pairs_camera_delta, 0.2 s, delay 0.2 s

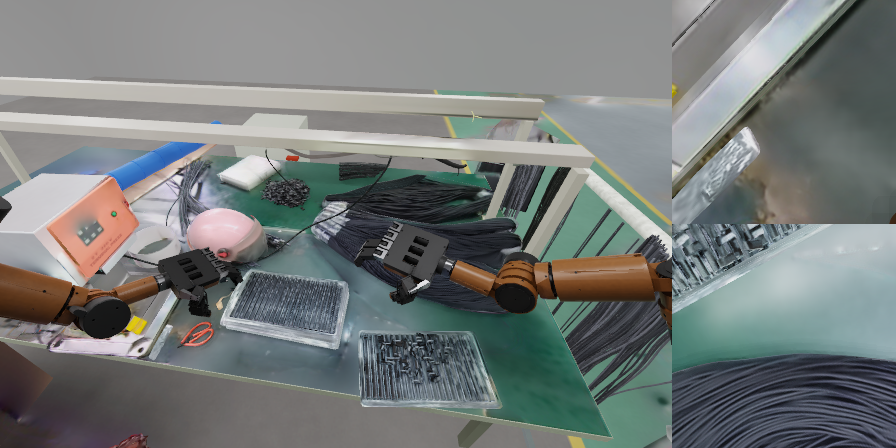R 142 154 813, -4 68 74, 34 70 -63, 111, tips -94 -59 160, -148 -175 145, -124 -197 143, -38 -91 42, -19 -109 35. L -387 240 915, -12 85 52, 9 -51 85, 111, tips -95 60 160, -148 175 143, -124 198 142, -36 90 43, -18 109 35. Base. Head 0 39. Camera 787, 0 -78 -63

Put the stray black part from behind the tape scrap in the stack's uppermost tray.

R: position x=+0 y=+0 z=+0 rotation rx=+0.1 ry=+0.0 rz=+0.0 grip=-1 thumb thumb_x=+1 thumb_y=+0 thumb_z=+0 index index_x=+0 index_y=+0 index_z=+0 middle middle_x=+0 middle_y=+0 middle_z=+0 ring ring_x=+0 ring_y=+0 ring_z=+0 little little_x=+0 little_y=+0 little_z=-1 | L: position x=-1 y=+2 z=+0 rotation rx=+1.1 ry=-1.4 rz=+1.8 grip=-1 thumb thumb_x=+0 thumb_y=+0 thumb_z=+0 index index_x=-1 index_y=+1 index_z=-3 middle middle_x=-1 middle_y=+1 middle_z=-1 ring ring_x=+0 ring_y=+0 ring_z=+0 little little_x=+0 little_y=+0 little_z=+0 | base forward=+0 left=+0 turn_left=+0.0
